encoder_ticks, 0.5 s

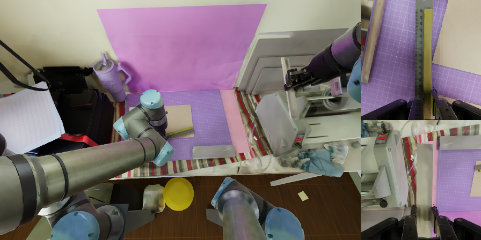R joints 54 -117 107 -96 -80 -33, 399 -371 399, 31 0 -95, 0 100 0, 23. L joints 45 -80 129 -141 -92 30, 396 81 39, 0 -3 -100, 96 27 -1, 13. Camera 66 -7 779, 49 0 -87, -2 -100 0
2666,722,3262,959,1137,1667,23,2556,1141,3514,444,1003,2386,13

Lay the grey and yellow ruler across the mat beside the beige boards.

2666,722,3262,959,1137,1667,0,2556,1108,3564,447,1019,2537,0
